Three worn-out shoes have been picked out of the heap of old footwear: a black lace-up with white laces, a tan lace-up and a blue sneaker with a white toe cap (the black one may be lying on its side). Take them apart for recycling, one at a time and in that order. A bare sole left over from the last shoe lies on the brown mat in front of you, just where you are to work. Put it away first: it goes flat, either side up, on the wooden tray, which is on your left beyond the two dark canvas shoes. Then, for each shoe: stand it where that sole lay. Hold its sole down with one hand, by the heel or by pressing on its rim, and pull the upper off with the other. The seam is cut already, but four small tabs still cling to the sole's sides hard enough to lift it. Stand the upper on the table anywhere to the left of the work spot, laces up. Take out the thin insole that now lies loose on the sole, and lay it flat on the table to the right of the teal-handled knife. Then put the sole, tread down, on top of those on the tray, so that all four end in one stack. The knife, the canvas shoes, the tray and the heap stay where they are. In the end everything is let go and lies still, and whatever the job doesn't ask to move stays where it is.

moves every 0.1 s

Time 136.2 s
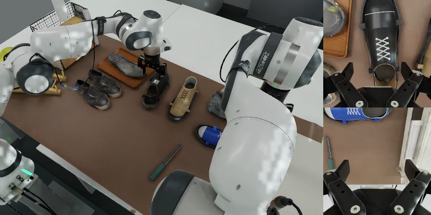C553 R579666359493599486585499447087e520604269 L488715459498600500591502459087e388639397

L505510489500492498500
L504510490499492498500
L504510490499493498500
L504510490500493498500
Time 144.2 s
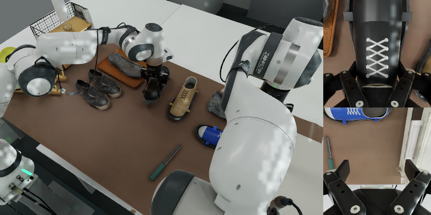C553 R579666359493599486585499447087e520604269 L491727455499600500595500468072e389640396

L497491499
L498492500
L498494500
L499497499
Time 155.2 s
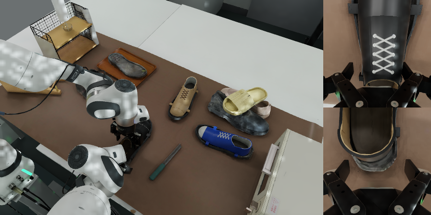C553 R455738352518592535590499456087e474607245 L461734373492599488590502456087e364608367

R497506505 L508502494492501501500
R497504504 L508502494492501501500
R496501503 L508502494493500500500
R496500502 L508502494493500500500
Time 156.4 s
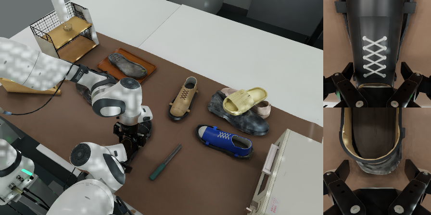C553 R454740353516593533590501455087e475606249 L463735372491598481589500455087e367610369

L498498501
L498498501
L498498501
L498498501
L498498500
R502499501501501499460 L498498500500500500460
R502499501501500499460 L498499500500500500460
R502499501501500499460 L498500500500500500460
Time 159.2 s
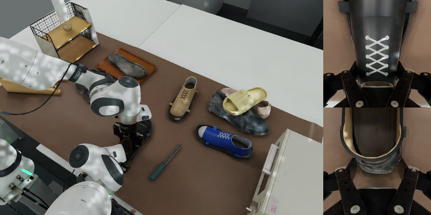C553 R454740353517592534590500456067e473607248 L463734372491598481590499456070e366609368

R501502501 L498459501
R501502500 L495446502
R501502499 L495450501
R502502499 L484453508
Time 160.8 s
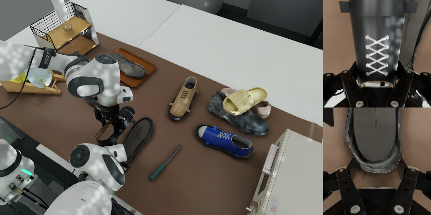C553 R454740354517592535589501455066e473607248 L446716380492598480590499457070e347602360

R499498497 L487491509501503501490
R499499497 L489491508
R498500497 L492491507
R498501498 L493492506
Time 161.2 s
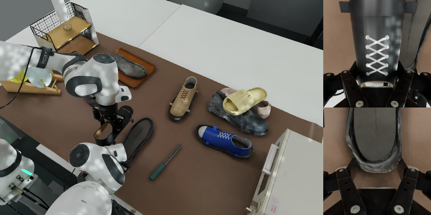C553 R454739354517592535589500455066e474607247 L444715380492598480590499457070e345602359

R498501498 L494492506
R498501498 L495493506
R498501498 L497494506
R498501498 L499497504
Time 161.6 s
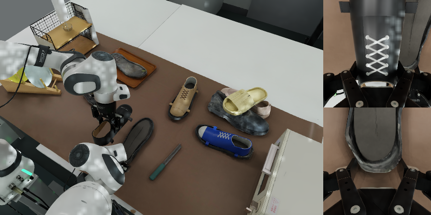C553 R454739354517592534590500455066e474607247 L443714381491598480590499456070e344602359

R498501498 L500499503
R498501499 L501501503
R500501500499501501460 L501501503
R501501501499502501460 L501501503
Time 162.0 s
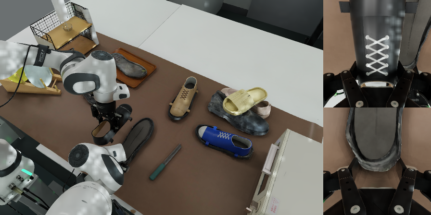C553 R453739353517593534590500456063e474606248 L442713381491598480589499455070e344602359

R501501501500501500460 L501501502
L501501502
L502501501
L502501500
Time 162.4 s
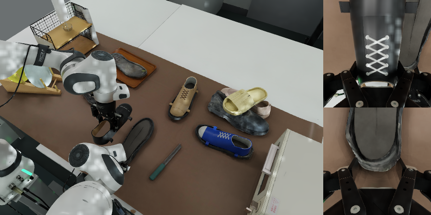C553 R453739353516593534590500456063e474606248 L442713382491598481589500455070e344602359

L502501500
L502501500
L502501500
R501499501500501500514 L488503505
R501498501500501500512 L473505509
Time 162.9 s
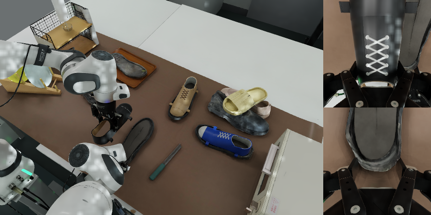C553 R454739353516593534590500456065e474606248 L442713382490598481589500455070e343602359

R501497501500501500512 L460506514501499500490
R501497501500501500508 L462505512
R499497502 L456502511
R498497502 L453500511502501497490
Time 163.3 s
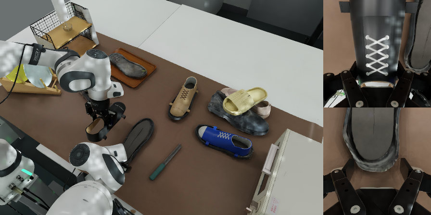C553 R454739353517593533589499455075e474606248 L433716387488597480590502456070e340601357

R498496502 L448501512503501496490
R498496502 L457501510503501496490
R496487500 L455502510503500496490
R495478497 L455503511503501496490
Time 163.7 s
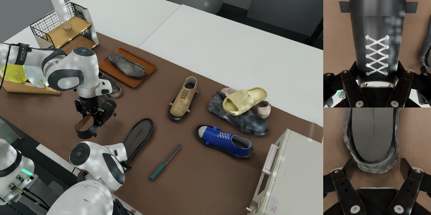C553 R454738353517593533589500454075e475606247 L422716391489597481590502456070e332601353

R493470494 L451505513503501496490
R494475494 L460504511503501496490
R499479501498499500500 L459504511503500496490
R506483510496500501500 L457504511503500496490
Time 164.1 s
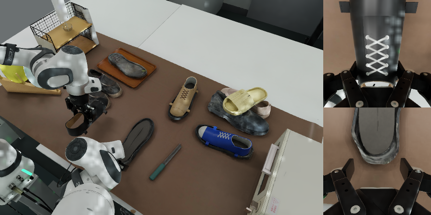C553 R452732352515594531589501454075e478605244 L412717394489598481589502455070e326601350

R511483516493500502500 L452505513503501496490
R508488514494500503500 L461504509503501496490
R506494518491500505500 L460504509503501496490
R506500522488501507500 L458504509503501496490
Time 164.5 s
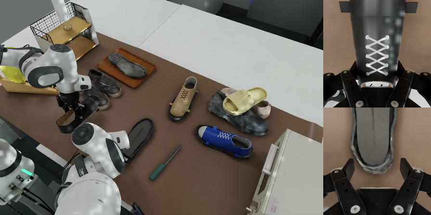C553 R456728357514596524588500452075e482604248 L400718399489598482589502455070e320602346

R509503529485501509500 L453505512503501496490
R506503526488500508500 L461504508503500496490
R506504529487499509500 L460504508503500496490
R506504530486499509500 L458504508503501496490
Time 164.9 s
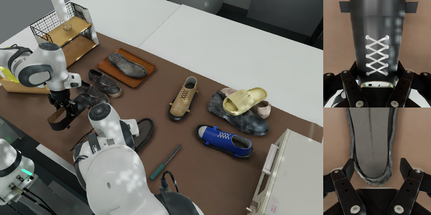C553 R460728363508599514587500450075e490602260 L390719403489598483590502456070e315604342

R507504533485500509500 L453505510503501496490
R502503527488501508500 L462504506502501496490
R497508519492501507500 L462507505502501496490
R496513510496501504500 L461511505503501496490
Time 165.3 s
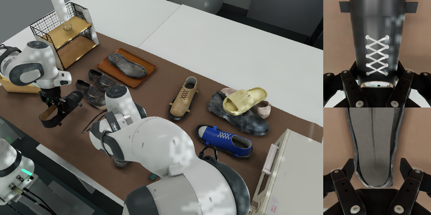C553 R463729371499600500587501450075e510605278 L377721408490598484589502455070e311606337

R496515503 L456514507503501496490
R497511500501500497500 L466512504503501496490
R497508500502499496500 L474521503503501495490
R498507502503499496500 L482527501503501496490
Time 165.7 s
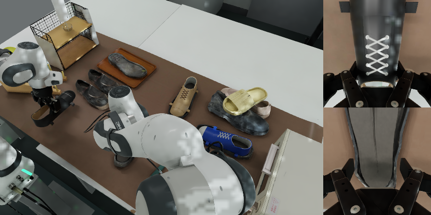C553 R462732371497600497586501450075e514607282 L367724411490598484590502456070e310607334

R500508502503499496500 L485531500503501496490
R501508503503500497500 L486531500502501497490
R500509503503500498500 L488526501501501497490
R500510502503500498500 L493523501
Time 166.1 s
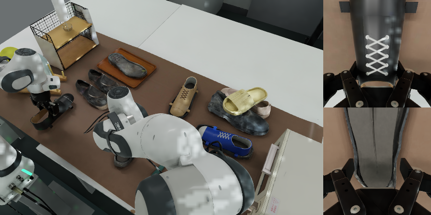C553 R462732371498600498586500450075e513607282 L363731411492599485590501456070e311607334

R499511502503499498500 L496520500
R498511502503499498500 L498516500
R498511502502499498500 L499514499
R498510502 L499513499
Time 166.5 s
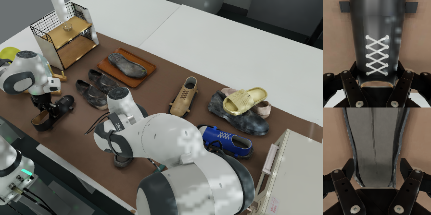C553 R463733371499600498587500450075e514608283 L363734411492599485590501456070e312606337

R498510502 L499513499
R498509502503500499500 L498513499
R498509503503500499500 L498511499
R498509503503500498500 L498509499
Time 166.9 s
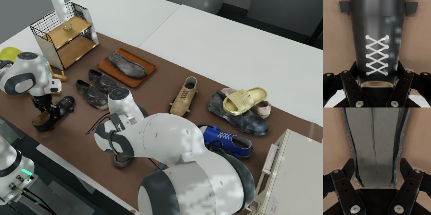C553 R463734371498600497586500450075e515608284 L363736411491598485590501456070e313605338

R498510502503500498500 L499507499
R497510502503499498500 L499506499
R497510502503499499500 L498505498
R498510502503499499500 L498503498
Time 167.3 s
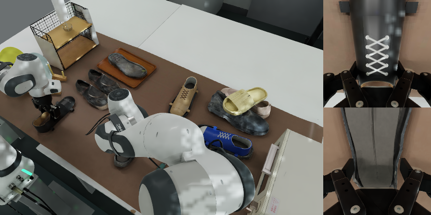C553 R462735371498600497586500450075e515609284 L363737411493599486589500455070e314605338

R498510502503500498500 L499502499
R499510502503500498500 L499501498
R498510502503499498500 L499501498
R498508502503499499500 L499501498
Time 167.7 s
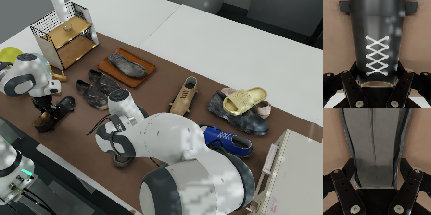C553 R463736371499600497586500450075e515609285 L363737412493599486589500455070e314605338

R498507502503499499500 L499501498
R498507502503499498500 L499501498
R498507501503499498500 L499501498
R498506500 L499501498
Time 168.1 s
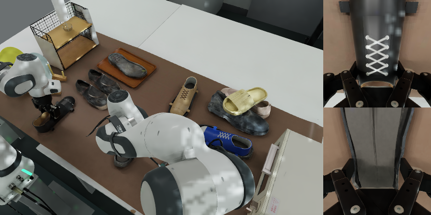C553 R462737371499600499587500450075e515610286 L363737412493599486589500455070e314605338

R498505499 L499501498
R500502500 L499501498
L499501498
L499501498
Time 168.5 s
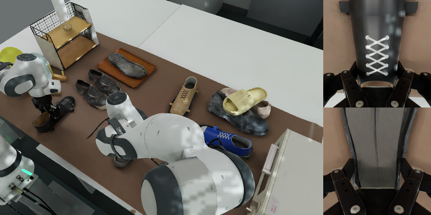C553 R462738371500600500587500450075e516610286 L363737412493599486589500455070e314605338

L499501498
L499501498
L499501498
L499501498501500500518
L499501498501500500518
L499501498501500500518
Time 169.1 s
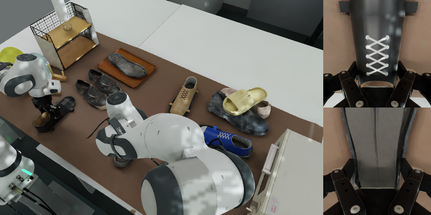C553 R462738371500600500587500450075e516610286 L363738411493599486589500455080e314605338

L499501498500500500513
hold
L501496501
L502496501
L502496501
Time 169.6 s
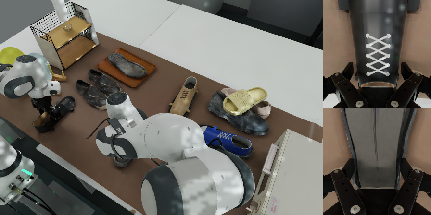C553 R462738371500600500587500450075e516610286 L362739411493599486589500455087e313605338

L501497501
L501497500
L501498500
hold
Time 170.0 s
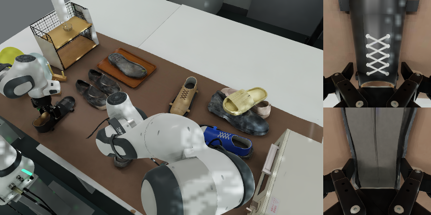C553 R462738371500600500587500450075e516610286 L363738411493599487589500455087e313605337

hold
R501500500 L501486501
R501502499 L502473502
R501502499 L503464503
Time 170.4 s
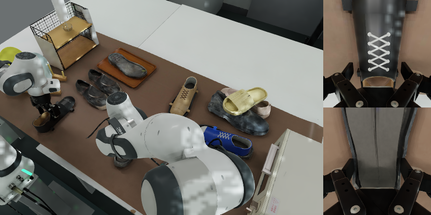C553 R462738372500600500587500450075e516610286 L362734412492599485589500455087e312606336

R501503499 L504462503
R501503499 L504467502
R500503499 L504479500
R500503499 L504485499
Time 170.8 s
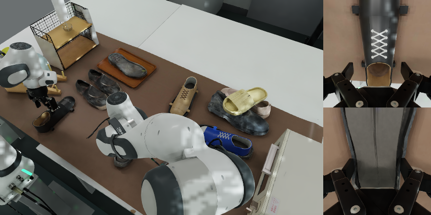C553 R462738372500600500587500450075e516610286 L363724413492599486589501455087e308609330

R499504499 L503488499
R499504499 L504489499
R499503499 L504489500
R499503499 L504490500
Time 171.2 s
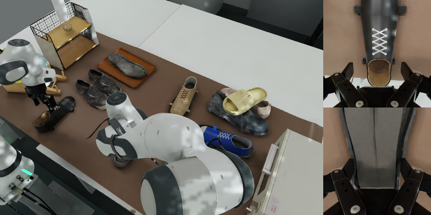C553 R462738372501600500587499450075e515610287 L362721413492599486589501454087e307610329

R499503499 L505490499
R499503499 L505491499
R499503499 L505492499
R498502499 L505495498
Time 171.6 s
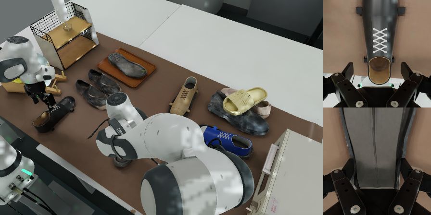C553 R462739372501600500587499450075e515610287 L362718414492599486589501454087e307610328

R498502499 L505497498
R499502499 L505499497
R499502499 L505500497
R499502499 L505500497
R499502499 L505500497
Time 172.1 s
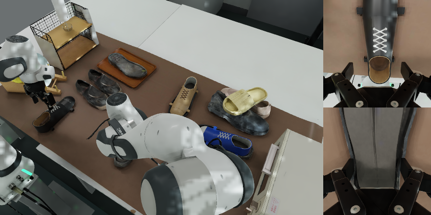C553 R462739371501600500587500450075e515610287 L362718414492599487589501454087e306610328

R499502499 L505500497
R499501499 L505500498
R499501499 L504501498
R499501499 L504501498
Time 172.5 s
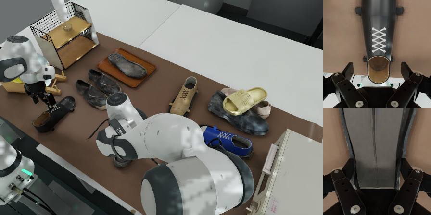C553 R462739371501600500587500450075e515610287 L363717413492599487589501454087e306610328

R499501499 L503501499
R499501499 L502501499
R499501499
R499501499
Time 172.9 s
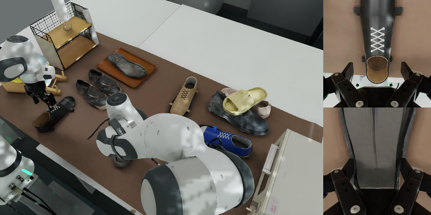C553 R462739371501600500587500450075e515610287 L364717413493599486589500455087e306610328

R499501499
R499500499500500501460
R499498499500500501460
R499498499500500501460
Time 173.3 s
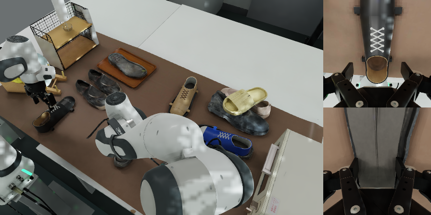C553 R461738372500600501587500451060e515610287 L364717413493599486589500455087e306610328

R502502496499501501460
R503502496498501501460
R503502496498501501460
R503502496498501501460
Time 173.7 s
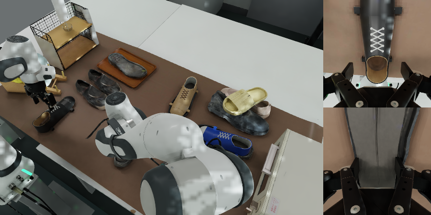C553 R461738372500600501587500451058e515610286 L364717413493599486589500455087e306610328

R503502496
R503492496
R503483496
R503465496
R503448497
R507452498
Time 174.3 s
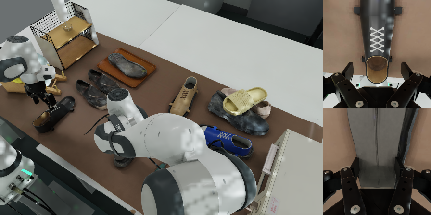C553 R460733372495600499586504449058e515609284 L364717413493599486589500455087e306610328

R509462499501499495490
R508476497501499495490
R506484495500499496490
R506488494499499497490
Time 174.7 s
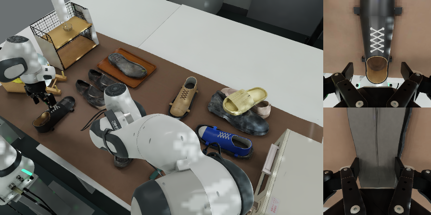C553 R461727373498600501586503449058e512606280 L364718413493599486589500455087e306610328

R506489494499499498490
R505489496
R505490498
R504493499
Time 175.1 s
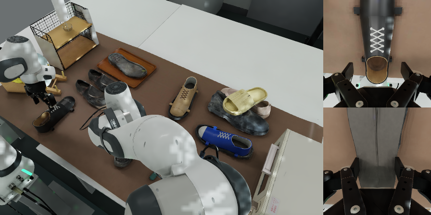C553 R462725371499600500587501450058e510605277 L364718413493599486589500455087e306610328

R502496499
hold
hold
R500502501
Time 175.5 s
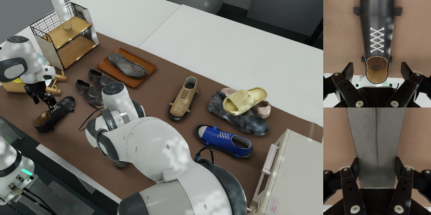C553 R462724371501600501587499450058e507604275 L364718413493599486589500455087e306610328

R499502502
R498501502
R497501502
R496501502
R496501502
R496501502
R509503494 L511501491502500499500
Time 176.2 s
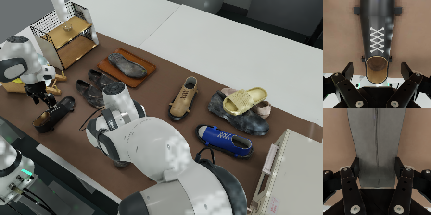C553 R463724371500600500586500450058e507604274 L364718413493599486589500455087e306610328

R522505487499499501490 L523503481503501498500
R537507481 L533504472505501498500
R550507478502499496490 L536504467506501497500
R556506476504499492490 L536503465506501497500
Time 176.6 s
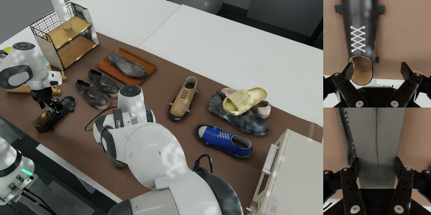C553 R469727366491600496587506451058e502603270 L373720406494599489589500454087e304611328

R558504475505499490490 L535502466506501496500
R557501474505499490490 L534502466506500496500
R553500474504499492490 L535502467506500496500
R550499474504499494490 L534502467506500496500
